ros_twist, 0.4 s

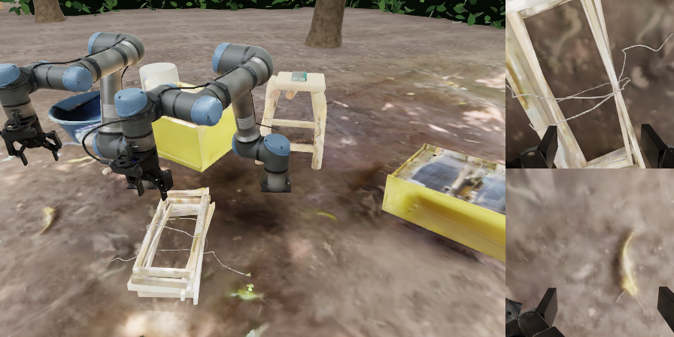R 312 -518 295, -1 0 -100, 33 -94 0, 87. L 470 -99 275, -2 1 -100, -29 -96 0, 74. Camera 1219 207 854, -84 -1 -54, -1 100 0

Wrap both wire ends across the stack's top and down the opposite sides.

right_twist: {linear: {x: 0.000, y: 0.000, z: 0.000}, angular: {x: 0.00, y: 0.00, z: 0.00}}
right_gripper: {position: 0.088}
left_twist: {linear: {x: -0.020, y: 0.060, z: 0.020}, angular: {x: -0.01, y: -0.02, z: 0.50}}
left_gripper: {position: 0.088}
